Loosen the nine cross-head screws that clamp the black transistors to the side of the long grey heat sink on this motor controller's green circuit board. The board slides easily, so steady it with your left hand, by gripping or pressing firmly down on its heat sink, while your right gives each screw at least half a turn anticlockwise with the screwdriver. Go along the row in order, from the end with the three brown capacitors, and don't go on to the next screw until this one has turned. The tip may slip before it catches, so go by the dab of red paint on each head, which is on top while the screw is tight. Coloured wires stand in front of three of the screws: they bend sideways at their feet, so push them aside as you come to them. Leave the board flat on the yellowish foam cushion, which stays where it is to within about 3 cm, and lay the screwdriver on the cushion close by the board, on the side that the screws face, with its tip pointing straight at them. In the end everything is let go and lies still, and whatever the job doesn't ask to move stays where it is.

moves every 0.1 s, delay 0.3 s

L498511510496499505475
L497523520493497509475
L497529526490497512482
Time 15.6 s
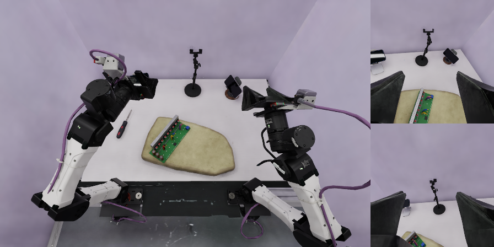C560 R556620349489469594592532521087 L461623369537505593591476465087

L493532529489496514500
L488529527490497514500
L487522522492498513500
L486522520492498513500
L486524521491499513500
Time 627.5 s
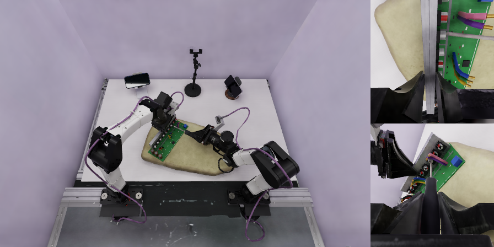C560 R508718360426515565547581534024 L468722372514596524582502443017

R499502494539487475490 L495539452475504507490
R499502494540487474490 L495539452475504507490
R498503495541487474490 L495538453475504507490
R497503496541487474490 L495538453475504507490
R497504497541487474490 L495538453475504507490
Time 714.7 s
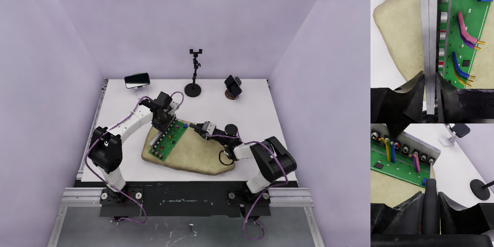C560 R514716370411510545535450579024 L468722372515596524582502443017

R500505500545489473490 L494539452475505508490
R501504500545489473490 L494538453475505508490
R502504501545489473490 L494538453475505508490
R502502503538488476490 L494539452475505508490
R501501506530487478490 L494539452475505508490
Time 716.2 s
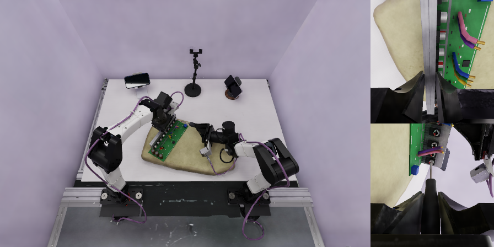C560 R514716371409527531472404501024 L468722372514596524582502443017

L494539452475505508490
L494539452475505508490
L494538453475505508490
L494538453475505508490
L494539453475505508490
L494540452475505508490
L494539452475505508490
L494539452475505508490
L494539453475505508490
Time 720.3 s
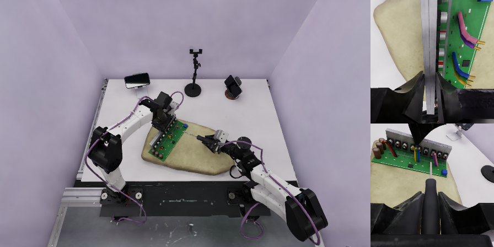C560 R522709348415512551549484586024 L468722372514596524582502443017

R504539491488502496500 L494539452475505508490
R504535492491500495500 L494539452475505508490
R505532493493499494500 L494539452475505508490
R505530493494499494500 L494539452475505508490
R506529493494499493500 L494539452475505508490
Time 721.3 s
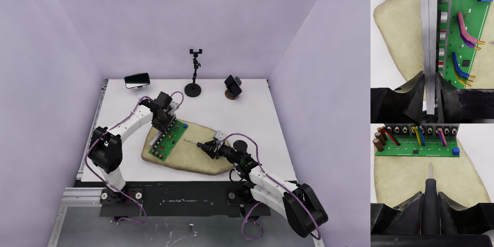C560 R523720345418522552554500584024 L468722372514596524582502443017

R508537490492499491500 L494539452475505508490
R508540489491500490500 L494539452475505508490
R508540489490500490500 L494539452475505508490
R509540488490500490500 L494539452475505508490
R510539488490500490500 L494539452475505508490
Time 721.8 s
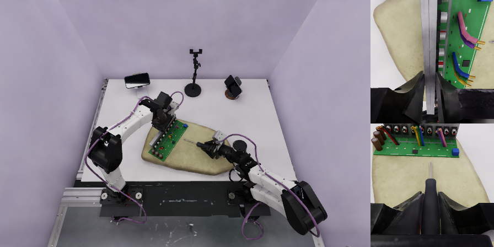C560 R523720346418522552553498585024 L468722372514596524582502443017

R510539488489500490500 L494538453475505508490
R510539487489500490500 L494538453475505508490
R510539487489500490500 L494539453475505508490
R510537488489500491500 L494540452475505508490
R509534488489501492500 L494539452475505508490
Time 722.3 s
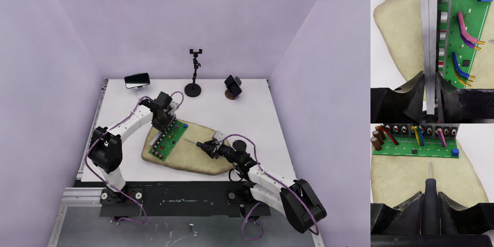C560 R523720346417522552553497585024 L468722372514596524582502443017

R508532489489501493500 L494539452475505508490
R508530489488501493500 L494539453475505508490
R506524491490501495500 L494539452475505508490
R498496499 L494539452475505508490
R497493499 L494539452475505508490
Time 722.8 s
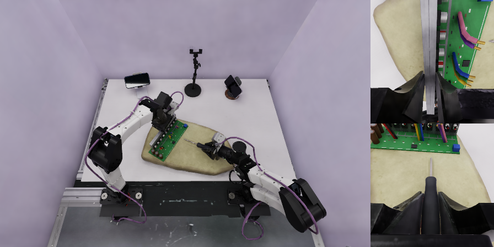C560 R526730343421533551554500584025 L468722372514596524582502443017

R497493500 L494539453475505508490
R497493500 L494539453475505508490
R497494501 L494539453475505508490
R497494501 L494539452475505508490
R497495501 L494539452475505508490
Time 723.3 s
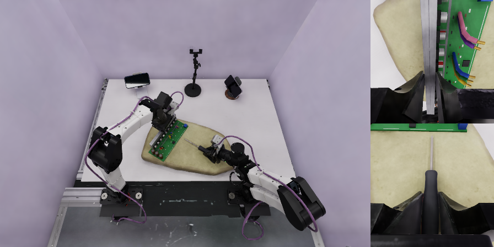C560 R526731343421534551554500584024 L468722372514596524582502443017

R497495501 L494539452475505508490
R497495500 L494539452475505508490
R497495500 L494539452475505508490
R497495501 L494539452475505508490
R497495501 L494539453475505508490
R497495501 L494539453475505508490
R497495501 L494539453475505508490
R498495501 L494539452475505508490
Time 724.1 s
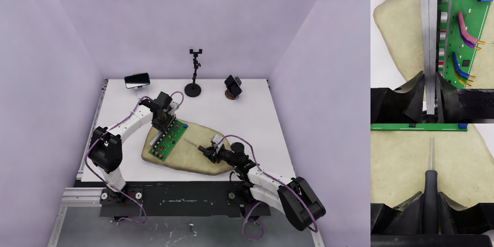C560 R526731343421535551554501584024 L468722372514596524582502443017

R498495501501499501522 L495533460479505507490
R498496501501499500522 L496527468484505505490
R499496503502500500518 L497522476488505504490
R501496505 L498516483492505502490
R501496505503502500500 L499510491496505501490
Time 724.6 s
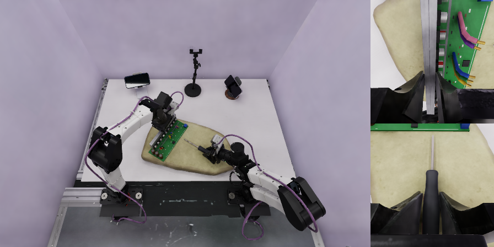C560 R525731342420535548552503585044 L468722372514596524582502443017

R501496505503502500500 L500505498499504499490
R501496505503502500500 L500505497498504500527
R501496505503501500500 L501506496498504500527
R501496504 L501506496498504500525
R500496503 L502504496498503499500
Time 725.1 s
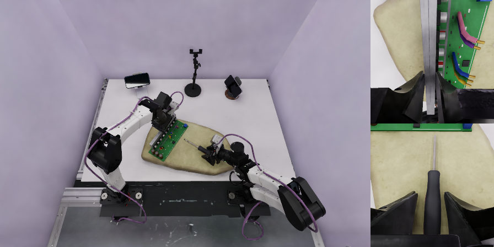C560 R525731342420535548552503585046 L468722372515596524582502443018

R500497502 L503501497498502499500
R500497502 L502501497
R500497502 L502501497
R499492501 L501500497
R499486500 L500499498
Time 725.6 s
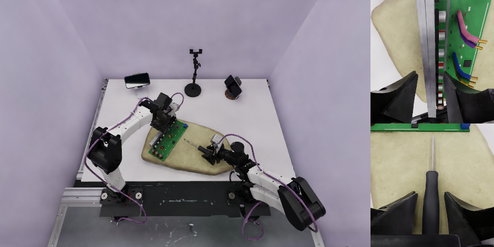C560 R525730343420534549553502585046 L468724372516596524580502440042

R499481499 L500498499
R501483497 L500498500
R503483494495500497500 L499488498
R504482493492500496500 L497479497
R504474493492500495500 L497470495
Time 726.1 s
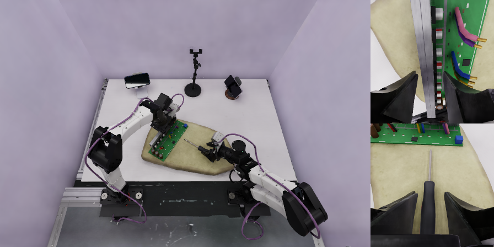C560 R524721345419528552553498585046 L468724370516596521580500440042

R504470492491500494500 L497463496503500499500
R504470491490501493500 L494458496505500498500
R505471490489501493500 L490454496507500497500
R504490489489500493500 L488457498508500496500
R504507488489500494500 L487463501508500495500
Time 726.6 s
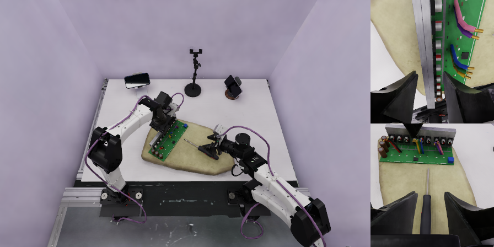C560 R524703346419527552553496585046 L467720369515597519580500440042

R504521489489499494500 L488471502507499495500
R503521490491499495500 L490477503507499496500
R502516492493499496500 L493479503507500496500
R501513494495499497500 L493480503507500496500
R500510495496499498500 L493480503507500496500
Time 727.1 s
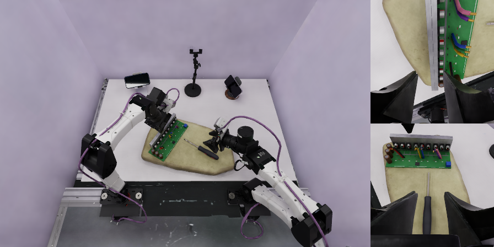C560 R525697345421533551554499584046 L463710368518596524580500440042

R500507497 L493482502506499497500
R499505498 L495485502505500497500
R499504499 L496488501504500498500
R499503499 L497489501504499498500
R500502499 L497489501504499498500
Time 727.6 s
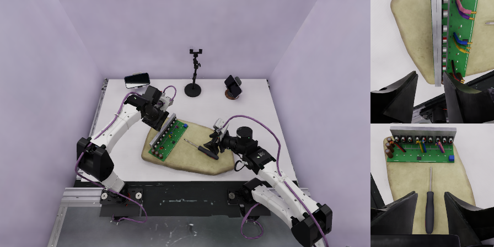C560 R525699343421536550554501584046 L462707368520594527579501439042

L497490501504499498500
L498489501504499498500
L498491501504499498500
L499494501
L500499502
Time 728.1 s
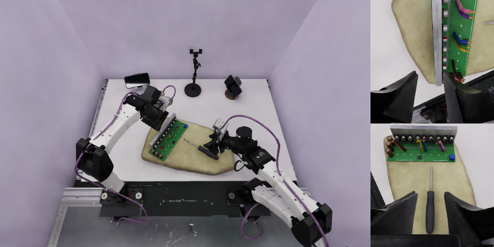C560 R525699343421537549553501585046 L461706368521594528579501439042

L500503502
L501503502
L501503502
L501503502
L501503502
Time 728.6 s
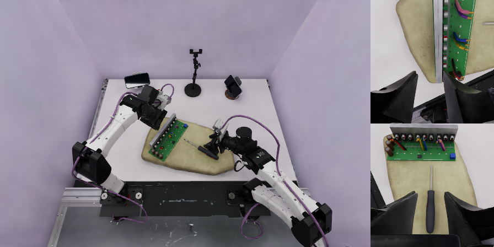C560 R525700343421537549553501585046 L461703368522593531580501440042

L501503501
L501502501
hold
hold
hold
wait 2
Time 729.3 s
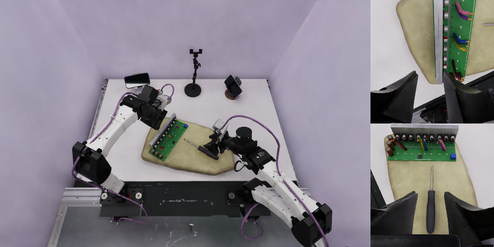C560 R525700343421537549553501585046 L461704368522593531580501440042

hold
hold
hold
hold
hold
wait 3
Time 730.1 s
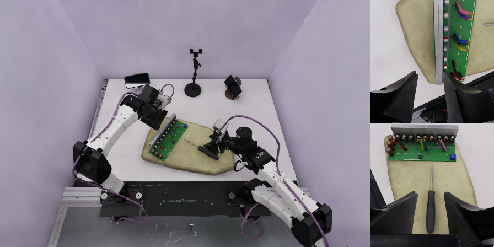C560 R525700343421537549553501585046 L461704369522593531580501440042

done
